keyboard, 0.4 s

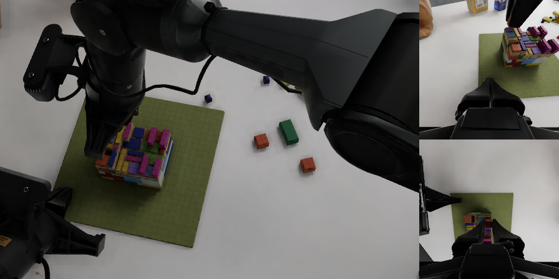R -131 615 300, -17 98 0, 22 4 97, 14. L -201 674 217, 22 68 70, 96 0 -29, 0. Camera 688, -2 92 40, 100 2 0

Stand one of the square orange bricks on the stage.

R> a1 f5 s1 x14 L> w1
